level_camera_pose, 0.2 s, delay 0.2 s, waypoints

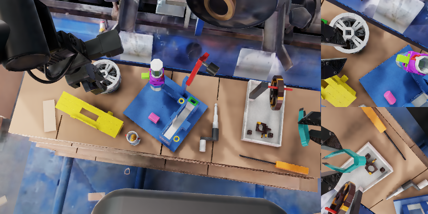R 392 726 132, -30 91 29, -56 -41 72, 38. L -171 747 260, 18 98 5, 30 -1 -95, 23. Camera 773, 0 97 25, 100 0 0
R598681283470591529444459572038 L457687315518598505530499405023

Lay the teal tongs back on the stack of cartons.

R600684283480590538427460555035 L457687315517598506531500405022
